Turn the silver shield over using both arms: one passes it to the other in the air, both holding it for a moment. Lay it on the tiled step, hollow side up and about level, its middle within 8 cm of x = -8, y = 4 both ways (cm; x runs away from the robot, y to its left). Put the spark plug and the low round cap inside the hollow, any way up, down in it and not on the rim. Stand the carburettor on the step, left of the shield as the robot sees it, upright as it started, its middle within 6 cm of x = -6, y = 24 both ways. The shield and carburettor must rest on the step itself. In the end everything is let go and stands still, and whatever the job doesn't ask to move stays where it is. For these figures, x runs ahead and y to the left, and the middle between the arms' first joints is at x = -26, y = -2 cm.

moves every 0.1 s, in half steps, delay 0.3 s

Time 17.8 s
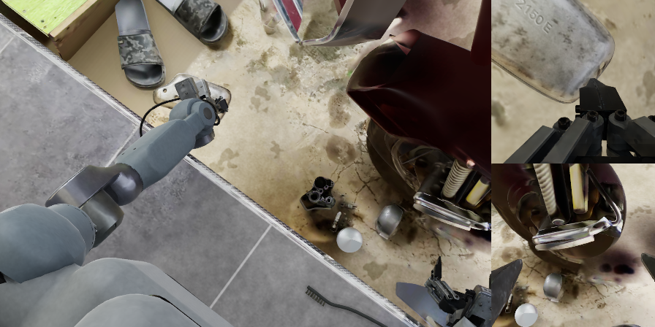C579 R607777254527560575594500466102e540709123 L479860360514591540591472531000e431734272

L449470512509514511500e440488499
L446474515509514511500e444486503
L442476517508514514500
L444484516507514512500
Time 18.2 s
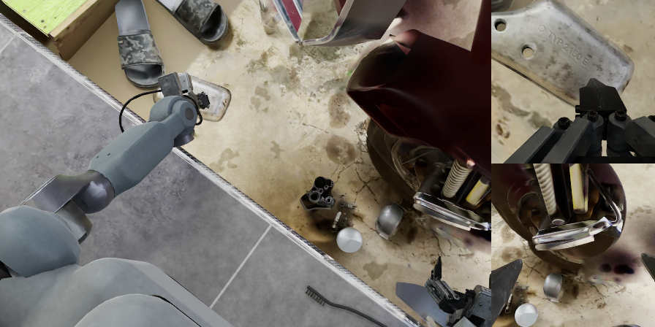C579 R607777254527560575594500466102e540709123 L466853362510589544595478522000e419732269

L444488519507514512500
L467494510505508506500
L477502510504508505500
L478506514505510506500
